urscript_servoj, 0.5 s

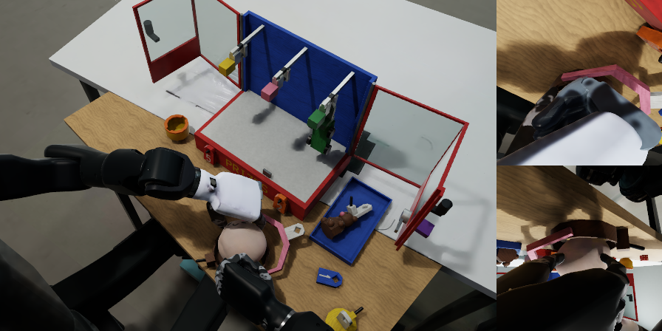R joints -47 -59 83 -4 -106 7 -43, 350 -148 46, 63 46 -63, -59 81 0, 50, tips -23 99 166, -25 167 181, -27 98 112, -47 103 114, -63 103 107. L joints -47 8 -47 -4 62 10 -56, 406 -90 42, -27 -20 -94, 61 -79 0, 59, tips 48 97 159, 49 177 163, 42 111 102, 62 113 95, 78 117 89. Camera 156 -340 821, 40 37 -84, 68 -74 0
servoj([-0.8258, -1.0285, 1.4558, -0.0772, -1.8512, 0.1255, -0.7482]) # right
rq_move(76) # right
set_thumb([-0.023, 0.099, 0.166]) # right
set_index([-0.025, 0.167, 0.181]) # right
set_middle([-0.027, 0.098, 0.112]) # right
set_ring([-0.047, 0.103, 0.114]) # right
set_little([-0.063, 0.103, 0.107]) # right
servoj([-0.8190, 0.1412, -0.8236, -0.0776, 1.0771, 0.1778, -0.9802]) # left
rq_move(48) # left
set_thumb([0.048, 0.097, 0.159]) # left
set_index([0.049, 0.177, 0.163]) # left
set_middle([0.042, 0.111, 0.102]) # left
set_ring([0.062, 0.113, 0.095]) # left
set_little([0.078, 0.117, 0.089]) # left

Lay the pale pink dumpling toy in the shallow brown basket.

servoj([-0.8014, -1.0172, 1.4338, -0.0702, -1.8638, 0.1048, -0.7567]) # right
rq_move(58) # right
servoj([-0.7947, 0.1260, -0.7887, -0.0664, 1.0844, 0.1319, -0.9725]) # left
rq_move(62) # left
set_index([0.049, 0.178, 0.163]) # left
